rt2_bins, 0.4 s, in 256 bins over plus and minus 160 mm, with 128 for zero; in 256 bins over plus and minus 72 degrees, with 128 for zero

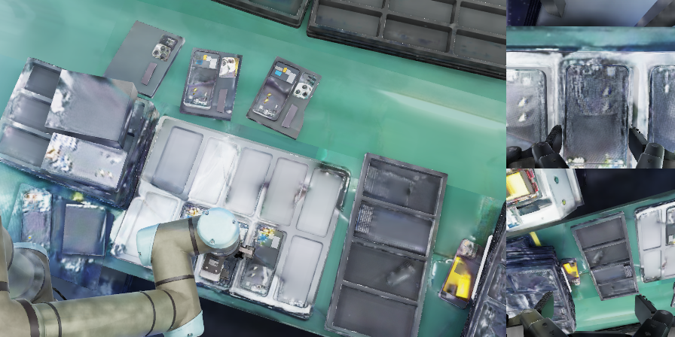R 374 -327 422, 47 0 -88, -2 100 -1, 88. L 404 78 18, -1 0 -100, -30 95 0, 73. Camera 295 -78 1383, 22 15 -96, 58 -82 0

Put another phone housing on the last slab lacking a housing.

0 128 128 128 128 128 128 0 128 128 126 128 128 128 39
